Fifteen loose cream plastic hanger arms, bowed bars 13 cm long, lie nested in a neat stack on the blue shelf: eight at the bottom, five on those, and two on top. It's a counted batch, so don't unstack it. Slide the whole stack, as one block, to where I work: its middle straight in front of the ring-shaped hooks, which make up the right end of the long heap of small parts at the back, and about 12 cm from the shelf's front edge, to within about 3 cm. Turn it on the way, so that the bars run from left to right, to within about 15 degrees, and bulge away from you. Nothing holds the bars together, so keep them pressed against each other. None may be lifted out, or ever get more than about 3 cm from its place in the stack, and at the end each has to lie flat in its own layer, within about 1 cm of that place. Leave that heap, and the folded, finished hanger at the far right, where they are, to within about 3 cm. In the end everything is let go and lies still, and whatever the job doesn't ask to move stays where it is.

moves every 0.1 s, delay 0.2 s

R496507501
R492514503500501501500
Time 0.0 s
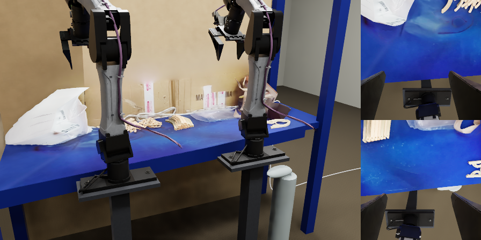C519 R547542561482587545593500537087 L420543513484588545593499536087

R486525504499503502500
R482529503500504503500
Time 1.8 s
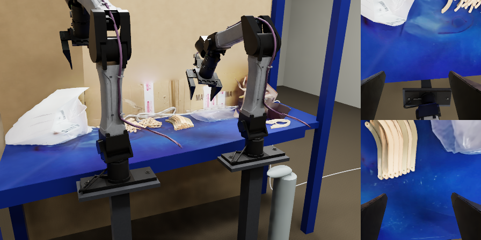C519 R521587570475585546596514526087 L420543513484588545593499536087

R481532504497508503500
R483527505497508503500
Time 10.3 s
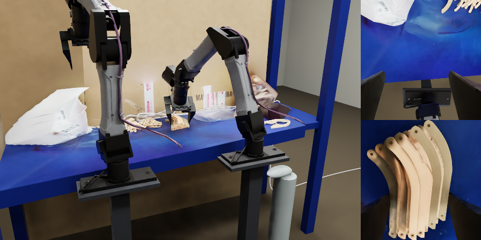C519 R500615575492587549599500515076 L420543513484588545593499536087

hold
hold
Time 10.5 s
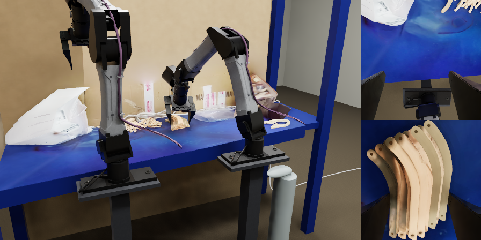C519 R500615575492587548599500515076 L420543513484588545593499536087

hold
R501498498
R502496496
R504496491501497500500
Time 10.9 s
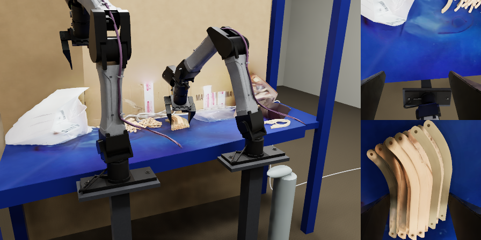C519 R500615575492587548599500515076 L420543513484588545593499536087

R505496488502496501500
R507496480502491501500
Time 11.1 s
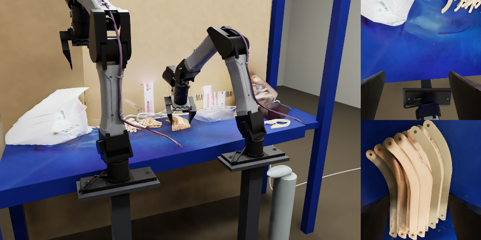C519 R501615574493588547599500515076 L420543513484588545593499536087

R506496476502486501500
R504496472502480500500
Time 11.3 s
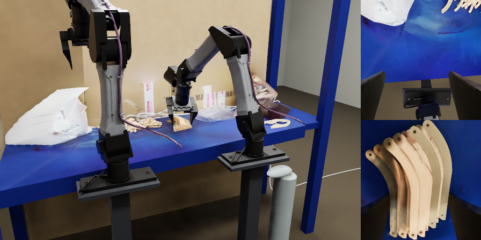C519 R502615571492588546599500517076 L420543513484588545593499536087

R502497470502475500500
R499497470503472501500
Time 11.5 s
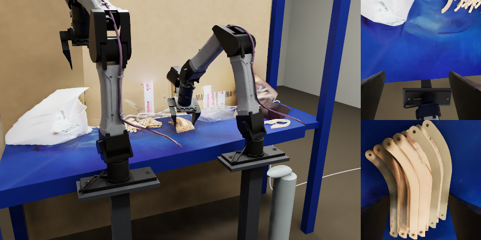C519 R505615567489589545597500522076 L420543513484588545593499536087

R496497471503470501500
R494497473503469501500
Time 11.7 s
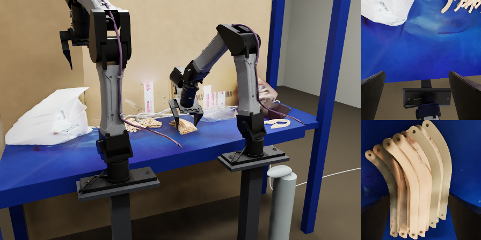C519 R506615562484589543594501533076 L420543513484588545593499536087

R492497475503469501500
R490497477503468501500
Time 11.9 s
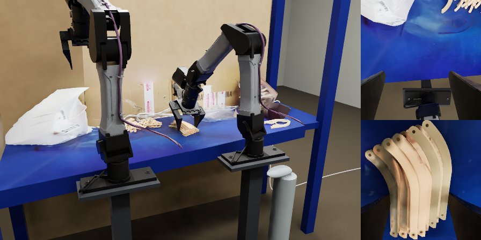C519 R507615558478589541589501545076 L420543513484588545593499536087

R488497478502468501500
R487497479503468502500
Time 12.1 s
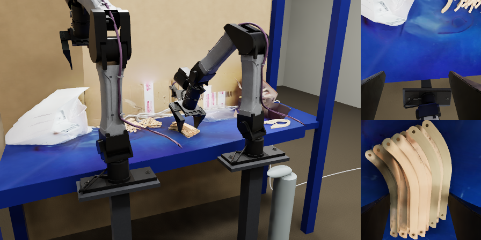C519 R507615554473589538582501557076 L420543513484588545593499536087

R486497478503468502500
R486498478502468502500
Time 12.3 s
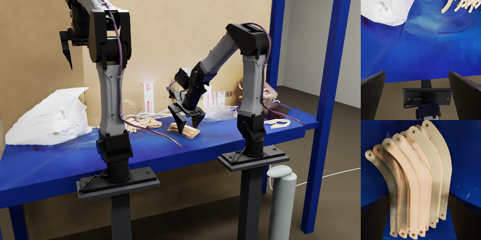C519 R506614551468589533573501568076 L420543513484588545593499536087

R485498479502468502500
R485499479502468502500
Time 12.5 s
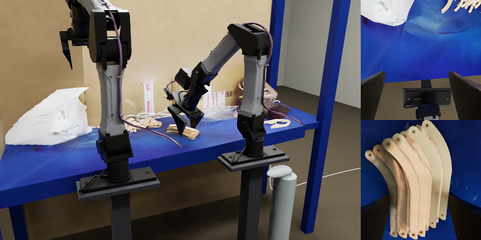C519 R505614548463588528562501578076 L420543513484588545593499536087

R484498478502468502500
R483498478502468502500
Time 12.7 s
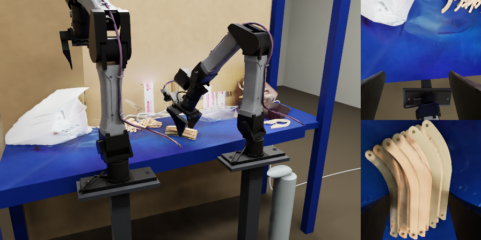C519 R504614546460588524554502584076 L420543513484588545593499536087

R481497480502468503500
R479497481502468503500
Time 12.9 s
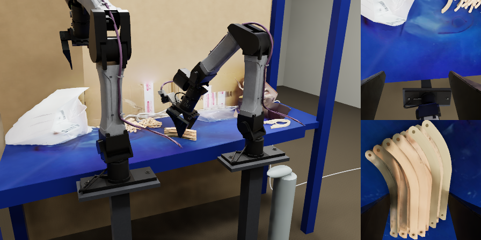C519 R502615542456589516538502593076 L420543513484588545593499536087

R476496481501468504500
R473496484501468504500
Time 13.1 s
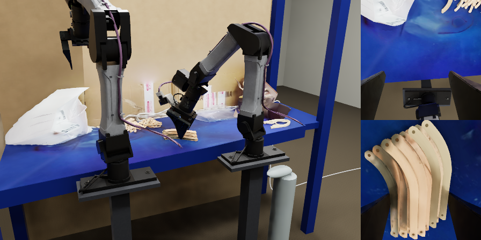C519 R501615539455589510524502597076 L420543513484588545593499536087

R472497486502468504500
R473497488502470504500
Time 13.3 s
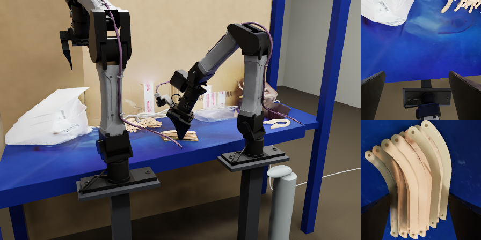C519 R500615536454589502510503599076 L420543513484588545593499536087

R474497489502473504500
R477497491502478505500
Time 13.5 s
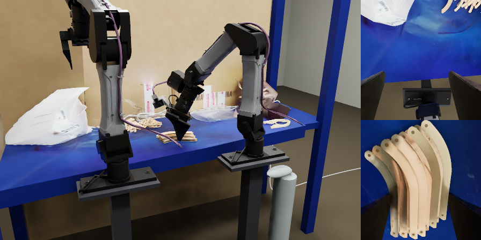C519 R497615533454589495495503600076 L420543513484588545593499536087

R479497493501481505500
R483501494501485504500
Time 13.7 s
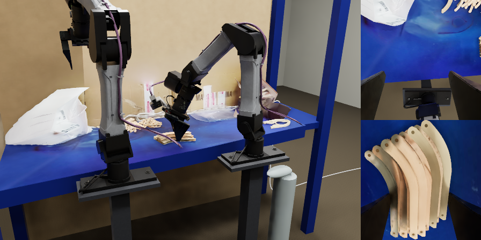C519 R496614532455589491486503599076 L420543513484588545593499536087

R483505496501488503500
R485507496501492503500
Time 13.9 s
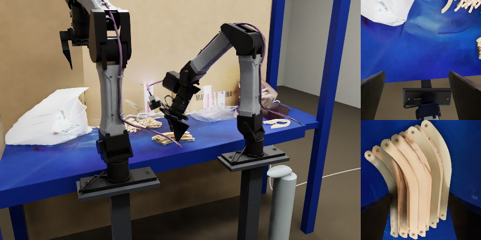C519 R494614531455588487478503597076 L420543513484588545593499536087

R487508497500494503500
R490508496499495502514
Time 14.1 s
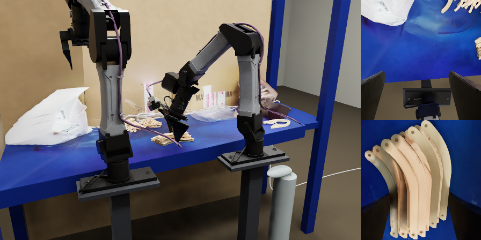C519 R493615531455588485472502596076 L420543513484588545593499536087

R492508496499496501511
R493508496499496501507
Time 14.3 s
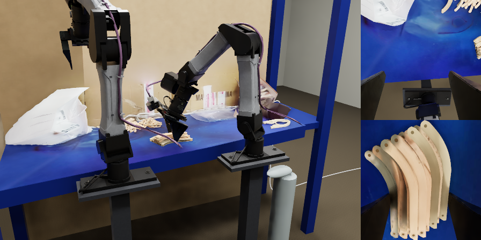C519 R492615531454588485471501596078 L420543513484588545593499536087

R494508496499497500500
R494508496499497500500
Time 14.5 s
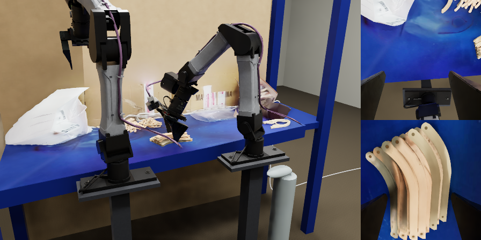C519 R491615531454587485470501596086 L420543513484588545593499536087

R494508496499497500500
R494502496499497500500
R494496496499497500500
R494488497499497500500
R492480498500497502500
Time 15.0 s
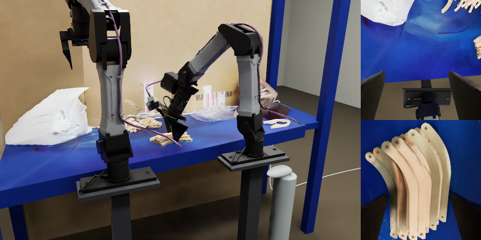C519 R492615531454587484470501595086 L420543513484588545593499536087

R489468501502497503500
R488458501503497504500
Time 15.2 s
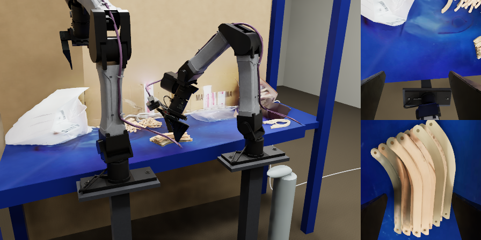C519 R493614530456588482470504595086 L420543513484588545593499536087

R485447504504497504500
R484442506505497503500
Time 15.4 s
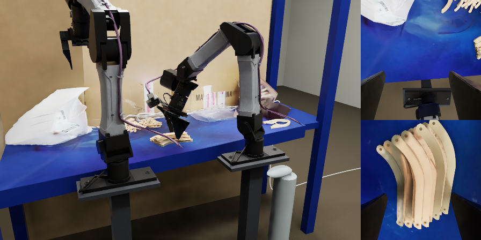C519 R493610529458589481470506595086 L420543513484588545593499536087

R483440510505497502500
R483441513506497502500
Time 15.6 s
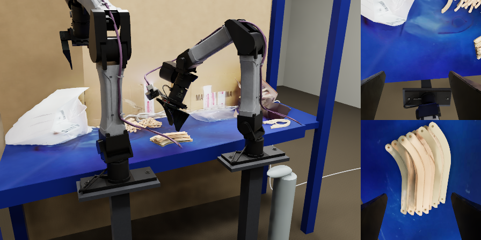C519 R493601530459589481470507595086 L420543513484588545593499536087

R482451515507498502500
R483464516506498500500
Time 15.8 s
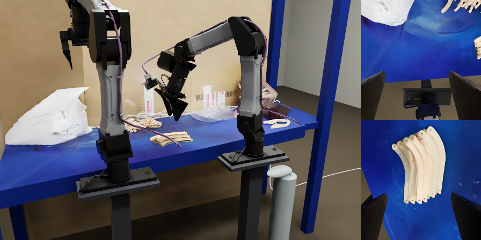C519 R492591530459589481470507595086 L420543513484588545593499536087

R486481514504498498500
R488490512503498498500
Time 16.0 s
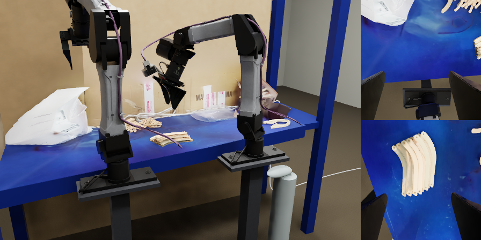C519 R490581532458589483470504595086 L420543513484588545593499536087

R491497508503498499500
R492500506503498500500
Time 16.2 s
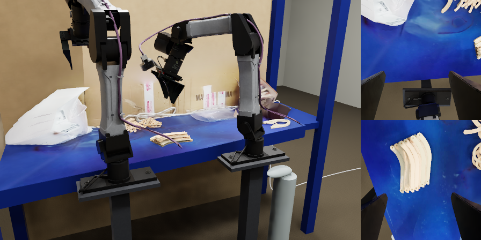C519 R489577534459590484470503595086 L420543513484588545593499536087

R493503504502498500500
R493503504502498499500
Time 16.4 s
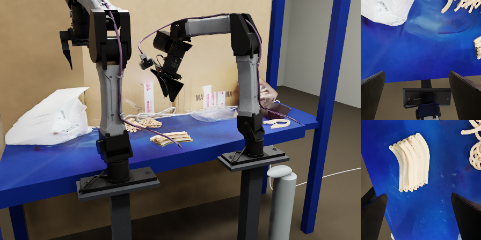C519 R488576535459590484469503595086 L420543513484588545593499536087

R493503503502498499500
R493503504502498500500
R493503504
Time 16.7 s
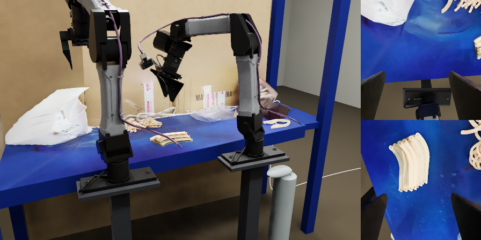C519 R488576535459590484469503595086 L420543513484588545593499536087

R493503503502498500500
R493503503
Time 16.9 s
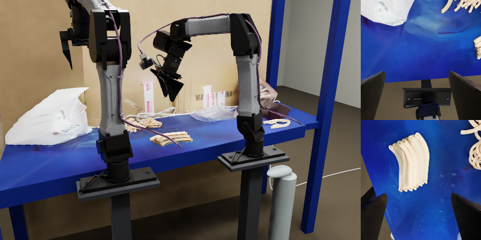C519 R488576535459590484469503595086 L420543513484588545593499536087

R493503503
R493503503
R493503503
R494503504
R495502503
R496500501
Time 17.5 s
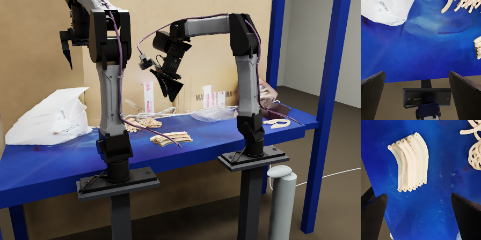C519 R488577535460590484469502595086 L420543513484588545593499536087

R496499500
R497499500
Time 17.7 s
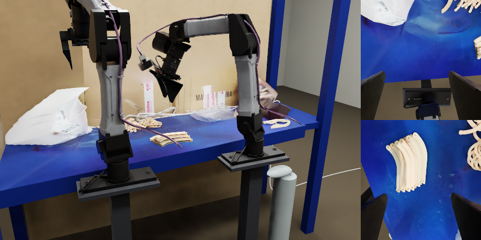C519 R487577536460590485469502595086 L420543513484588545593499536087

R497500500
R497500500
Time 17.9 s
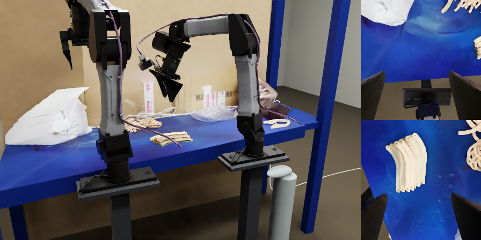C519 R487577536460590485469502595086 L420543513484588545593499536087

R497500500
R497500500
R497500500
R498500500
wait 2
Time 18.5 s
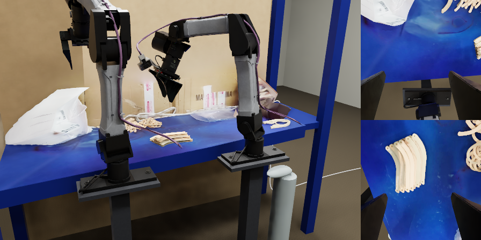C519 R487577536460590485468502595086 L420543513484588545593499536087

hold
hold
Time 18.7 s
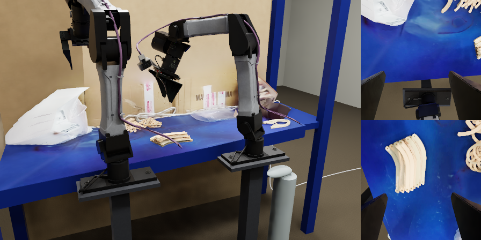C519 R487577536460590485468501595086 L420543513484588545593499536087

hold
hold
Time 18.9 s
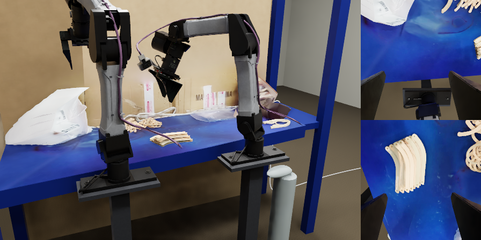C519 R487577536459590485468501595086 L420543513484588545593499536087

hold
hold
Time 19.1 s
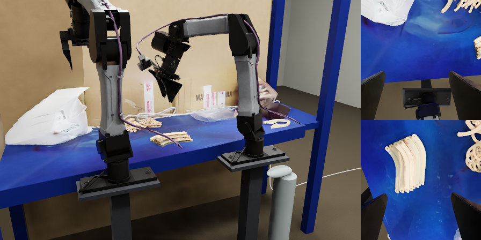C519 R487577536459590485468501595086 L420543513484588545593499536087

hold
hold
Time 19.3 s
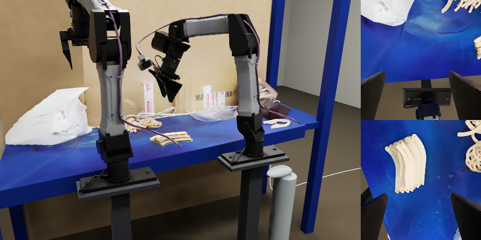C519 R487577536459590485468501595086 L420543513484588545593499536087

hold
hold
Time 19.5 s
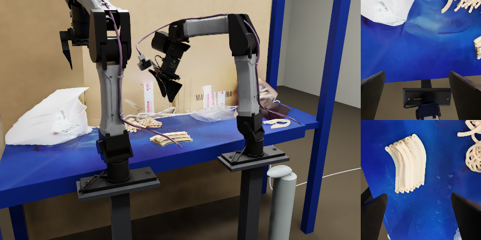C519 R487577536459590485468501595086 L420543513484588545593499536087

hold
hold
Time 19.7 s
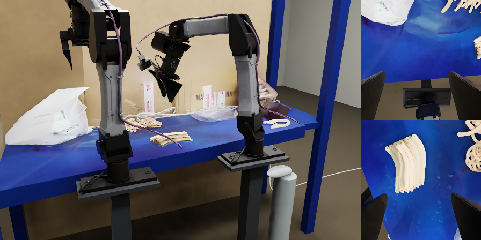C519 R487577536459590485468501595086 L420543513484588545593499536087

done
